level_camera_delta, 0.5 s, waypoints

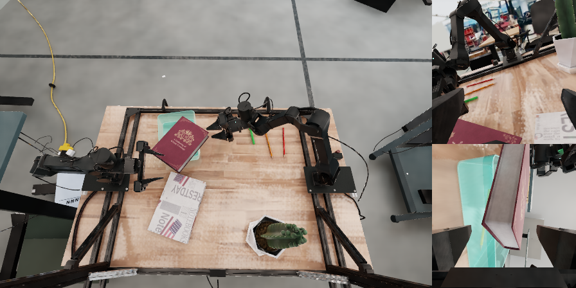R -19 814 448, -95 25 -18, -25 -97 -4, 80. L -205 717 251, 100 2 -1, -2 34 -94, 80. Camera 916, 0 90 43, 100 0 0

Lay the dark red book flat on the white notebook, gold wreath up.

R466504495500500500500 L500500500500500500500
